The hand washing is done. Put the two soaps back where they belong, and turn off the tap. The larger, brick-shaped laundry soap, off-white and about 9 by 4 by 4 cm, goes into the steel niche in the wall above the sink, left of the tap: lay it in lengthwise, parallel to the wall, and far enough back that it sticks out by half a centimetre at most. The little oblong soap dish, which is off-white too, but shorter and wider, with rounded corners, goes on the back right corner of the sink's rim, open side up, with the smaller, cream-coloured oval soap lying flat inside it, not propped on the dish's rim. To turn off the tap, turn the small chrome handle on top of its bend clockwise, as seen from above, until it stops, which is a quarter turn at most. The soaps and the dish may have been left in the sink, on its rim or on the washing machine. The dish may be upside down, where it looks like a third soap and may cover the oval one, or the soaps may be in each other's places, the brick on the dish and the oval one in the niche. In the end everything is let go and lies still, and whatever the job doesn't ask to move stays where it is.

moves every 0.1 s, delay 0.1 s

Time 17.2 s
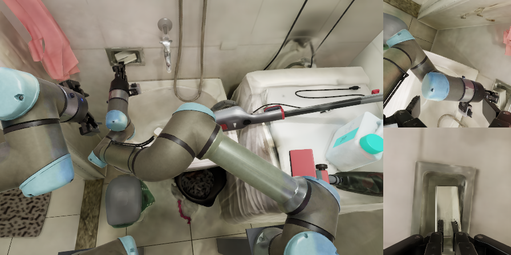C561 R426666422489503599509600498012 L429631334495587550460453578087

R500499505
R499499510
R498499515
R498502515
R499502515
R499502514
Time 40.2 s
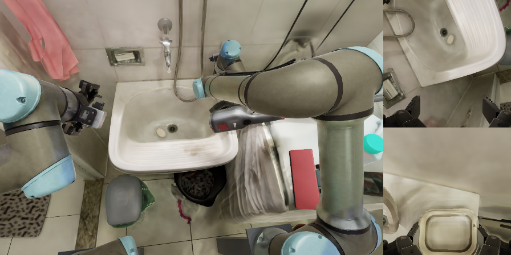C561 R538705427497596527595494530074 L429631334495587550465545418087

hold
hold
R500500500500500500514
R500500500500500500514
R500500500500500500514
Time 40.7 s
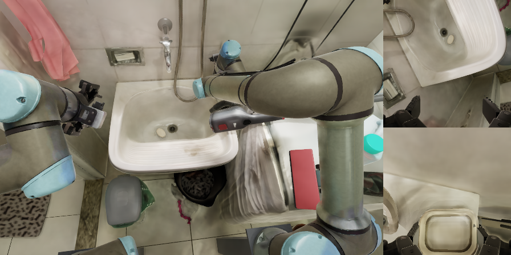C561 R538705427497596527595494530076 L429631334495587550465545418087

R500499500500500500512
R499485498
R499470497
R492463489501503502500
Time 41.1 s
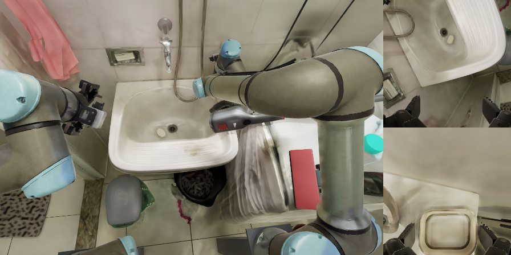C561 R538700427497596527595494530087 L429631334495587550465545418087

R486469481501506503500
R471495467501513506500
R462516459501517507500
R454533452501521509500
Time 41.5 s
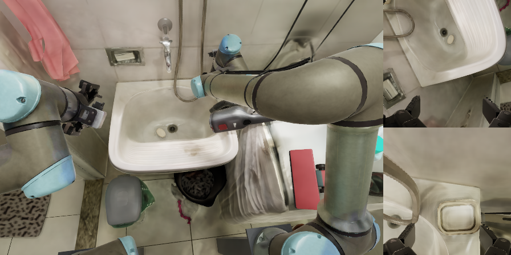C561 R530697417495596529599500517087 L429631334495587550465545418087

R454533452501521509500
R450534457500521509500
R447538460499520508500
R443539469498519508500
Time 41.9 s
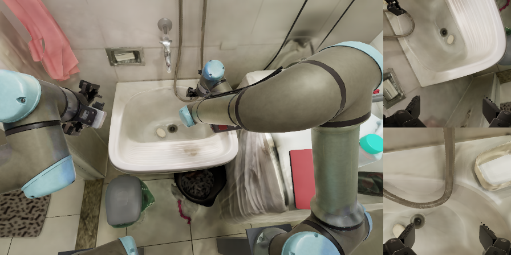C561 R510711400492595531599512488087 L429631334495587550465545418087

R441539474497518508500
R439541484494516507500
R438543488493516506500
R446545493491515505500
